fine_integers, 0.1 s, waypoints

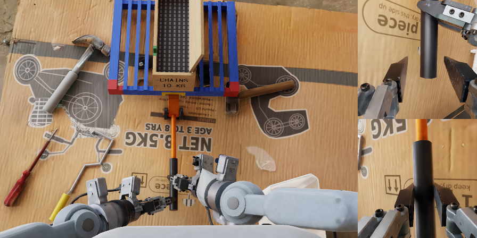R 241 25 48, 28 51 -81, -8 -83 -55, 23. L 179 44 74, 21 -61 -77, 10 -77 63, 44. Camera 107 12 1219, 25 0 -97, -1 -100 0
24086,2534,4811,-25438,2093,-3273,2343,17895,4389,7372,24465,2190,2215,4408

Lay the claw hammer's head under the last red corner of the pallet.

23338,1149,3447,-25817,2138,-3105,0,23951,8312,11368,25720,2578,2546,4413
